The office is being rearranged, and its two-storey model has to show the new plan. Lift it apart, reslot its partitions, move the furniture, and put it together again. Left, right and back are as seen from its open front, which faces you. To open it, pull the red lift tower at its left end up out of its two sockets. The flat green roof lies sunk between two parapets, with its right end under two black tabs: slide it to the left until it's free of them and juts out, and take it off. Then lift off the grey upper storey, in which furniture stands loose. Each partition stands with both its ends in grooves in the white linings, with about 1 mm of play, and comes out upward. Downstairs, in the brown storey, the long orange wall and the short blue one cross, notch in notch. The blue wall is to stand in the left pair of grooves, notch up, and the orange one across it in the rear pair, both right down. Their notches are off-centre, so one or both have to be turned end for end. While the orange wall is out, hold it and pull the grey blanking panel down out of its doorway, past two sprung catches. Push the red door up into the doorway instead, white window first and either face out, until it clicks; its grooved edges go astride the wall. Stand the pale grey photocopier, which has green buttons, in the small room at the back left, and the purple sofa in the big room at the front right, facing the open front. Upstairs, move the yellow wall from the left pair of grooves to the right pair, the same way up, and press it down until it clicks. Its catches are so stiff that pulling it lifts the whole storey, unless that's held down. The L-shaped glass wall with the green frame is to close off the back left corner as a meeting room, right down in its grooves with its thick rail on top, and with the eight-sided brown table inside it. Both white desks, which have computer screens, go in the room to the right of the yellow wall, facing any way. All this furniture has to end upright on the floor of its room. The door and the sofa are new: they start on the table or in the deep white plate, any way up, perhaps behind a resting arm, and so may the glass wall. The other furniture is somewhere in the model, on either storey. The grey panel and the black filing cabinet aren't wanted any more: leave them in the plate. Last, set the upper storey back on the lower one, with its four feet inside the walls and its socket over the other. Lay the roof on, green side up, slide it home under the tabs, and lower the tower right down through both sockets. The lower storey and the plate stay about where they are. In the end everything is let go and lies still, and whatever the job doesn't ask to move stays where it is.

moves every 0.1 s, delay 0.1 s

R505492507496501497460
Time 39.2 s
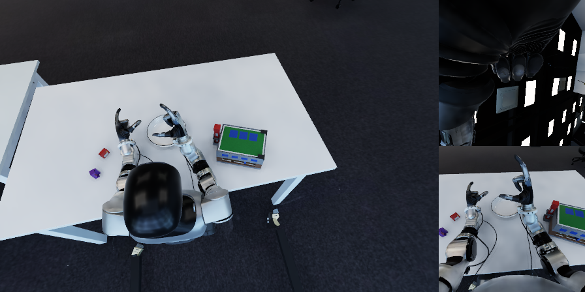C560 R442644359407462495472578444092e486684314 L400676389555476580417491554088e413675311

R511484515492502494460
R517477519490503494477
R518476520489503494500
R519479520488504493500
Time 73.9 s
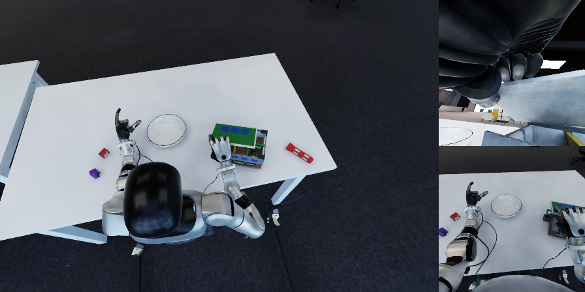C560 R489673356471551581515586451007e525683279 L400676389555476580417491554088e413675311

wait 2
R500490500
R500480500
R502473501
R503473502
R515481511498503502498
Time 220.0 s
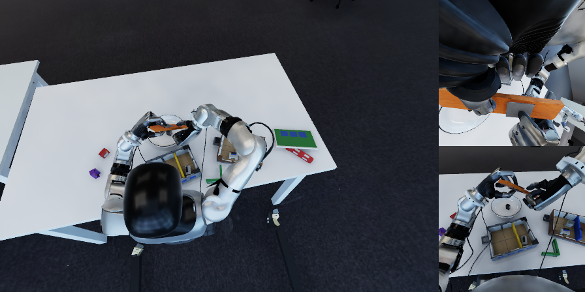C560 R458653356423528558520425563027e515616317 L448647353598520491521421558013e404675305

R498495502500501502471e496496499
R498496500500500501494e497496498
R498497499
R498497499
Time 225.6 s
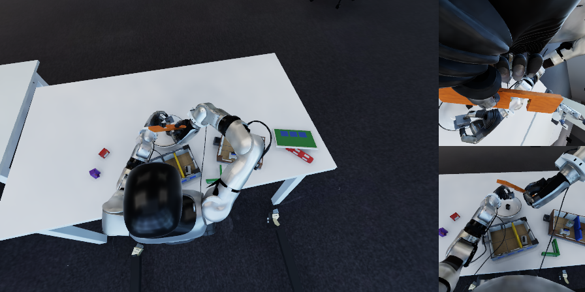C560 R457651356423527559522425563008e513615317 L440682389572557541459487590013e414674311

L495510506495493504491
L495508506496493504491
L497508507496493504491
L496508507496493504491
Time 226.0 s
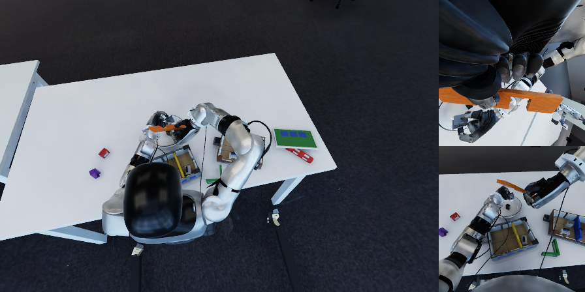C560 R457651356423527559522425563008e513615317 L440685391568560542454491588013e416673314

L497508506496494504491
L496508506496494504491
L496506505497495503491
L496503503498497503491
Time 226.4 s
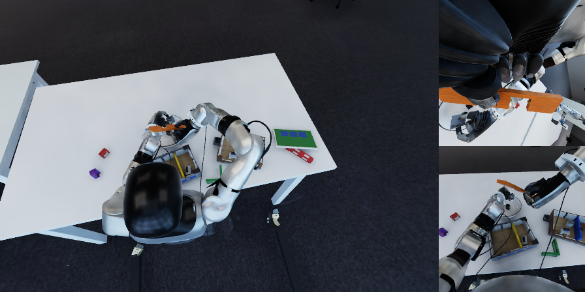C560 R457651356423527559522425563008e513615317 L440687393564564542449495586013e419671316

L496501501500498502491
L497500501
L497499501
L498499501
hold
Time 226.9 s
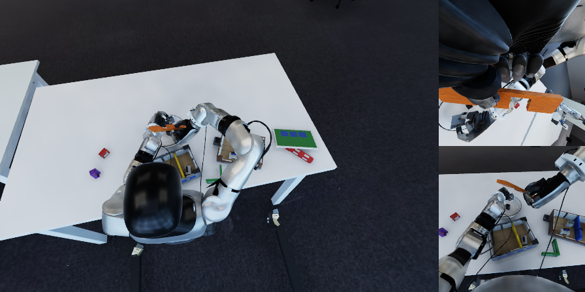C560 R457651356423527559522425563008e513615317 L439688393563565543447496585013e420670316

hold
hold
hold
hold
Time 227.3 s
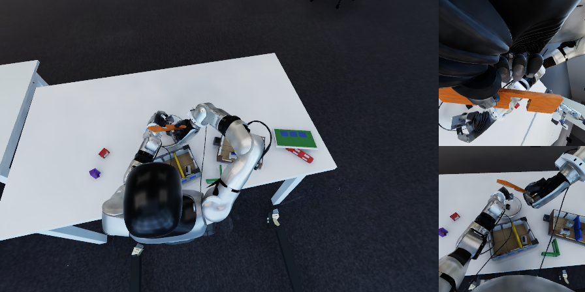C560 R457651356423527559522425563008e513615317 L439688394562565543447495584013e420670316

L500506500
L500511500500499500491
L500514500501498500491
L499510500
L498508500
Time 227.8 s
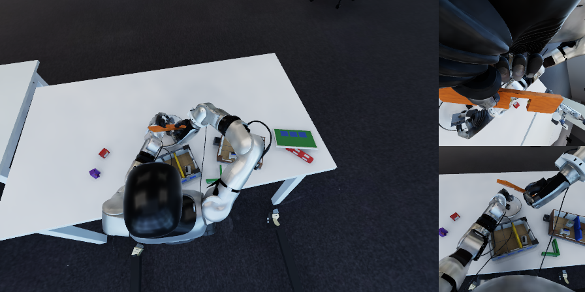C560 R457651356423527559522425563008e513615317 L439691394561565545446494584013e421671316

L499508500
L500509500
L500510500
L499510500
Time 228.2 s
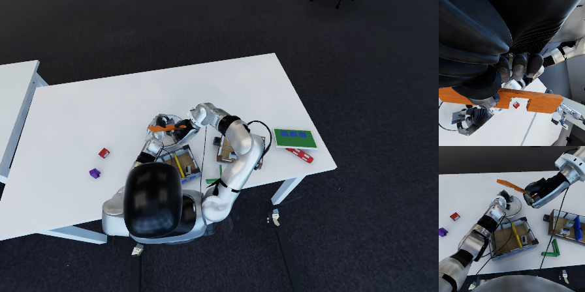C560 R457651356423527559522425563008e513615317 L439693394561565545445493583013e421672315

L500508499
L500505499
L501502499
hold
